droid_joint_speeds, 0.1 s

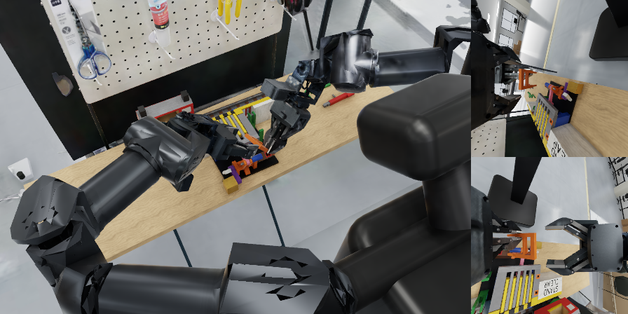R joints -65 -37 80 -96 -34 34 56, 420 -17 243, -22 60 -77, 97 19 -13, 9. L joints -74 53 -91 -107 -114 -28 27, 438 50 286, 7 -77 -63, 97 20 -13, 69. Camera -75 335 1080, 50 -26 -83, -45 -89 0

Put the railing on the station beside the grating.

[0.00, 0.00, 0.00, 0.00, 0.00, 0.00, 0.00, 1.00, 0.01, -0.01, -0.01, 0.02, -0.01, 0.01, 0.01, 0.33]
